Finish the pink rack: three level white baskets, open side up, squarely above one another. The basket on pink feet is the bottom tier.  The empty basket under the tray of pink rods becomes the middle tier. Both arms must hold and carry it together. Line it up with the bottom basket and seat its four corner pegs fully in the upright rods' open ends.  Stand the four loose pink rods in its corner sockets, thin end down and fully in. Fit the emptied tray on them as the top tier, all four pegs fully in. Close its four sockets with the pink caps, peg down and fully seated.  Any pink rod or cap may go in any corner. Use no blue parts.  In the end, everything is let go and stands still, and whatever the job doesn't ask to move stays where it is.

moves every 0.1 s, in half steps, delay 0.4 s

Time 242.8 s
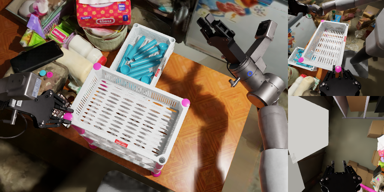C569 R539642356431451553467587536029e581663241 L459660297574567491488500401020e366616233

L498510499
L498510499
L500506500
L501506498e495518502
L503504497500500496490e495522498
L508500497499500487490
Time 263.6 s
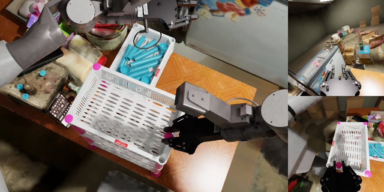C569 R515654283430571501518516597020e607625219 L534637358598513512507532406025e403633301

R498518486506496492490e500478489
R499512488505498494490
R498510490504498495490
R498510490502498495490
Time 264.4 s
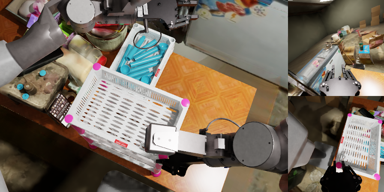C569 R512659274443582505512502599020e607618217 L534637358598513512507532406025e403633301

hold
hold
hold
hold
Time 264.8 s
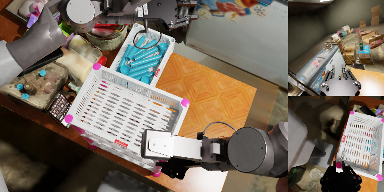C569 R512661273446584505511501599020e607617216 L534637358598513512507532406025e403633301

R498504499
R497510497502500501490
R499508497
R499506497
R498504499
R496504500501500507490
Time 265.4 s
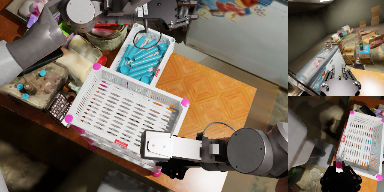C569 R512661273446584506511500599020e607616216 L534637358598513512507532406025e403633301

R496502500501500513490
R500502500500500520490
R504502500503500523490
R506504501501502522490
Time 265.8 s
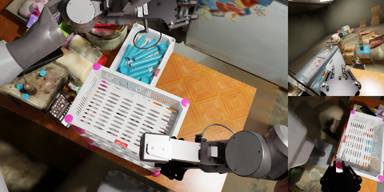C569 R511662273445583506511499599020e607617215 L534637358598513512507532406025e403633301

R505502498500502520490
R503502499500502511490
R503502499
hold
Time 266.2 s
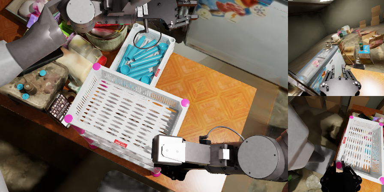C569 R511662273434575507510499599020e610622211 L534637358598513512507532406025e403633301

hold
R503502497
R503502497
R503502497500500500514
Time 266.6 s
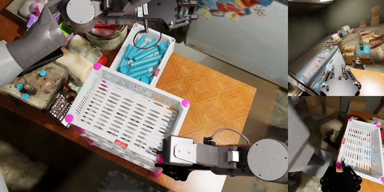C569 R511662273430571508511499599020e611625208 L534637358598513512507532406025e403633301

R501502498500498500511
R501502498500500500509
hold
hold
hold
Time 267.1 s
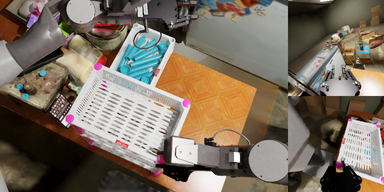C569 R512662272429570508511499599024e612626207 L534637358598513512507532406025e403633301

hold
R502490501
R506478501
R524450500
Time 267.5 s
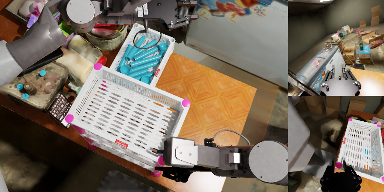C569 R512663272430571508511499599029e612626207 L534637358598513512507532406025e403633301

R539428500
R549422502
R552426501
R533456504
R513482506
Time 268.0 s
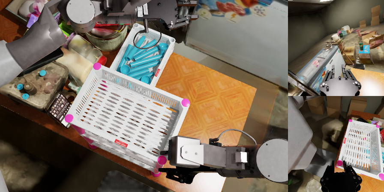C569 R515657271430571507510501599029e612624205 L534637358598513512507532406025e403633301

hold
hold
hold
hold
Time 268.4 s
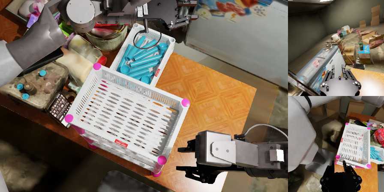C569 R522646271429570508511500599029e612621201 L534637358598513512507532406025e403633301

hold
hold
hold
hold
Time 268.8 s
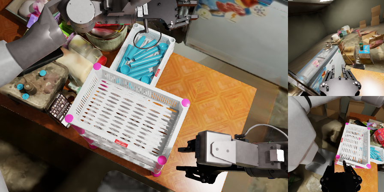C569 R522646271429570508511500599029e612621201 L534637358598513512507532406025e403633301

hold
hold
hold
hold
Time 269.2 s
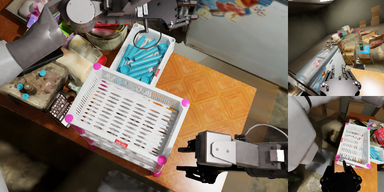C569 R522646271430570508511500599029e612621201 L534637358598513512507532406025e403633301

done
